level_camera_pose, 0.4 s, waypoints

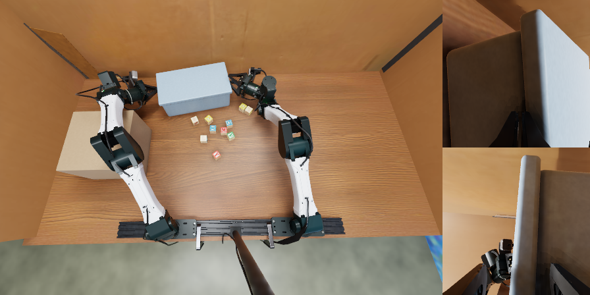R 32 664 567, -88 -5 47, -1 100 8, 44. L -314 674 525, 66 45 60, 55 -84 3, 2. Camera 788, -2 94 33, 100 2 0
R508666392412495547499600508044 L422668381566545560555416503002

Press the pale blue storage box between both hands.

R514672394414498552500600504044 L422670381566546559555416503003
